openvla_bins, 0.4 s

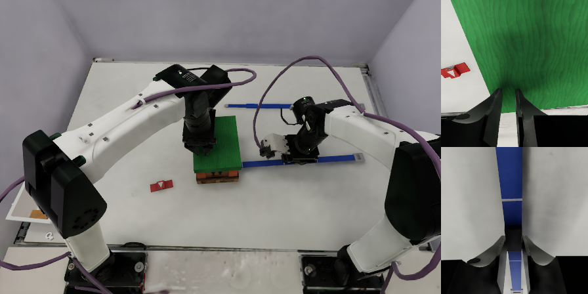R 251 38 729, -11 46 88, -7 -89 46, 19. L -51 6 633, 3 31 95, 100 4 -5, 14. Camera 706, -1 -45 -89

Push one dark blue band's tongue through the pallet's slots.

119 128 128 129 121 130 40 128 128 128 128 127 128 38
